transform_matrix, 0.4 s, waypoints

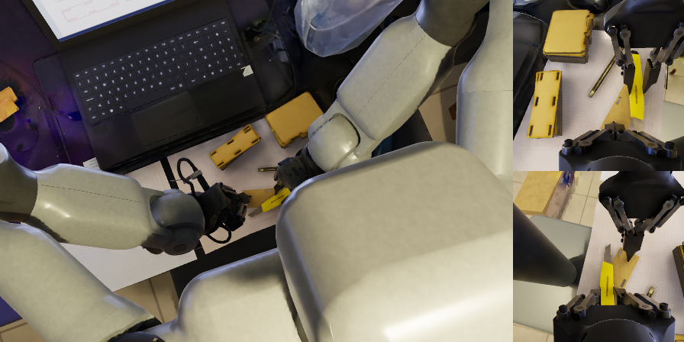R 199 -38 23, -8 30 -95, 96 28 0, 20. L 219 22 12, 13 -49 -86, -97 -25 0, 0. Camera 66 57 1283, 15 -5 -99, -31 -95 0
right matrix: -0.267 0.960 -0.084 0.199 0.912 0.280 0.301 -0.038 0.313 0.003 -0.950 0.023; gripper: 0.020
left matrix: 0.220 -0.967 0.129 0.219 -0.833 -0.255 -0.491 0.022 0.507 0.000 -0.862 0.012; gripper: 0.000

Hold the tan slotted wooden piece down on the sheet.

right matrix: -0.269 0.959 -0.089 0.197 0.911 0.283 0.300 -0.038 0.313 0.000 -0.950 0.018; gripper: 0.010
left matrix: 0.221 -0.967 0.129 0.219 -0.834 -0.256 -0.488 0.022 0.505 0.001 -0.863 0.011
